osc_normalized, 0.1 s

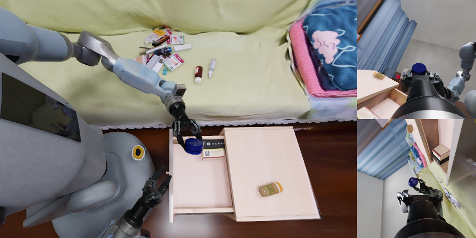R 258 -123 493, 83 53 19, -15 53 -84, 94. L 372 -87 532, -6 -97 24, -92 14 36, 64. Camera 276 -199 1082, 14 38 -91, 93 -37 -1

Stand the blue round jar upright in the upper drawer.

[0.042, 0.014, 0.019, 0.065, -0.020, -0.004, -0.82, -0.053, 0.001, -0.014, -0.057, 0.014, -0.043, 0.56]
